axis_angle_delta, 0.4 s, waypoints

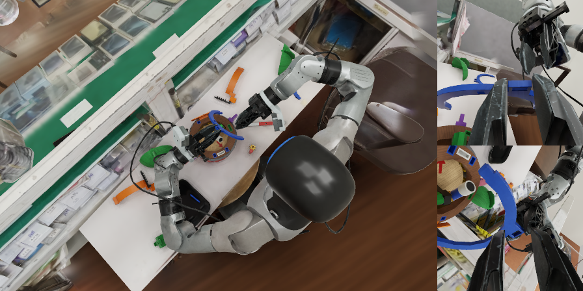R 216 -40 226, 12 85 -51, -42 51 75, 20. L 249 13 216, -11 -98 17, -90 17 39, 19. Camera 82 155 919, 18 -16 -97, -67 -74 0

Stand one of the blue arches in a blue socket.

right position: 0.4 -1.3 0.0; rotation: 0.32 0.62 -0.71 6.8; gripper: 2.0
left position: -0.5 -0.4 1.1; rotation: 0.79 -0.47 -0.39 6.3; gripper: 0.0
